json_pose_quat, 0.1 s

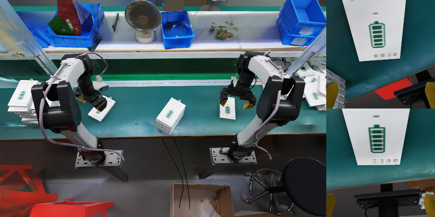R 216 -326 99, -32 5 -95, -18 -98 1, 93. L 232 347 99, -21 7 -98, -53 -85 5, 93. Camera -194 40 843, 47 -3 -88, -3 -100 2
{"right": {"position": [0.216, -0.326, 0.099], "rotation": [0.010, -0.983, 0.092, 0.161], "gripper": 0.093}, "left": {"position": [0.232, 0.347, 0.099], "rotation": [0.004, -0.954, 0.277, 0.111], "gripper": 0.093}}

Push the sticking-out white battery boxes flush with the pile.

{"done": true}
